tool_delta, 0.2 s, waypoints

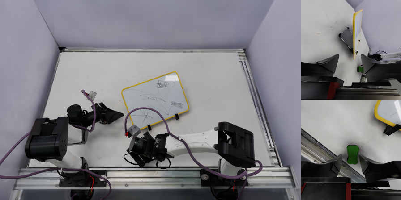R -22 924 262, -34 88 33, 70 0 71, 58. L -153 868 440, 80 15 58, 44 -80 -41, 78. Camera 951, 0 86 51, 100 0 0

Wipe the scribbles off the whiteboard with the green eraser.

R495507506498501500499 L499500500501499500499
